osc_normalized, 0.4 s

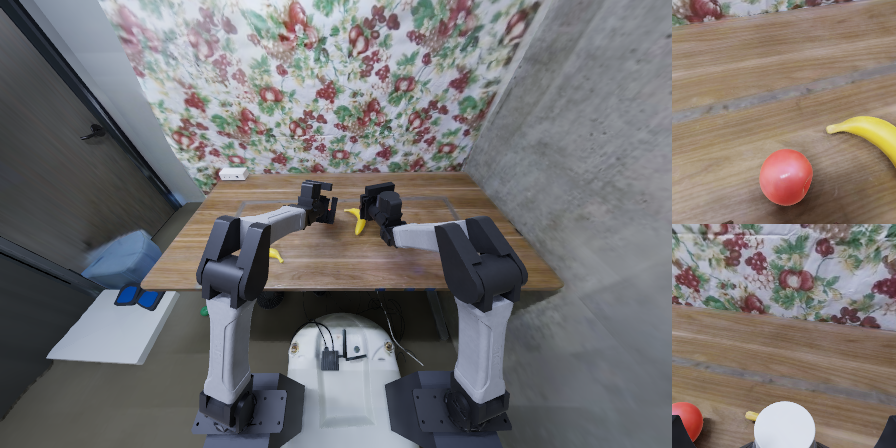R 583 -93 112, 95 26 -19, 26 -96 0, 42. L 570 80 77, 80 -24 -56, -29 -96 0, 74. Camera 11 24 618, 69 1 -72, -1 -100 -1

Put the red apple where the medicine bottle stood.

[0.000, 0.000, 0.000, 0.000, 0.000, 0.000, 0.16, 0.104, -0.037, -0.088, -0.001, -0.004, 0.000, -1.00]
